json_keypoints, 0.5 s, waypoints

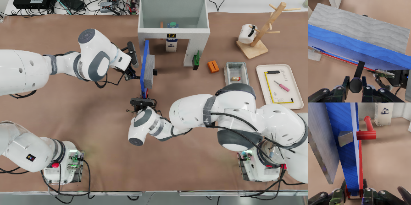R 336 88 19, 86 -6 -51, -8 -100 -2, 27. L 380 139 211, 9 -36 -93, -97 -24 0, 23. Camera -89 21 1043, 35 1 -94, 0 -100 -1
{"right": {"points": [232.9, 95.4, 80.8, 337.6, 111.2, 19.7, 333.6, 64.2, 18.9]}, "left": {"points": [369.6, 182.3, 322.1, 359.5, 133.8, 210.8, 400.8, 144.0, 210.7]}}

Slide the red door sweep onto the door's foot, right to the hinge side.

{"right": {"points": [241.3, 97.9, 81.7, 347.5, 134.4, 20.7, 340.8, 46.7, 20.1]}, "left": {"points": [370.1, 182.7, 322.1, 370.8, 137.0, 210.7, 390.2, 141.8, 210.6]}}
